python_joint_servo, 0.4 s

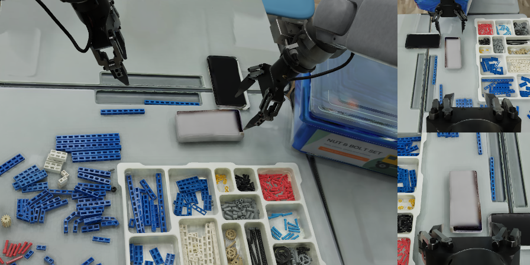R joints 38 71 -124 49 74 7 -56, 623 -176 70, 0 34 -94, 100 2 0, 87. L joints -37 -50 67 -75 -37 30 73, 564 100 259, 0 -42 -91, -100 0 0, 56. Camera 9 196 864, 55 -27 -79, -15 -96 22
right.servo_j([0.668, 1.234, -2.158, 0.860, 1.288, 0.119, -0.969])
right.gripper.move(0.087)
left.servo_j([-0.650, -0.879, 1.163, -1.310, -0.638, 0.531, 1.267])
left.gripper.move(0.056)

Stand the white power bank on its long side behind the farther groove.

right.servo_j([0.641, 1.293, -2.140, 0.865, 1.305, 0.079, -0.928])
right.gripper.move(0.088)
left.gripper.move(0.058)
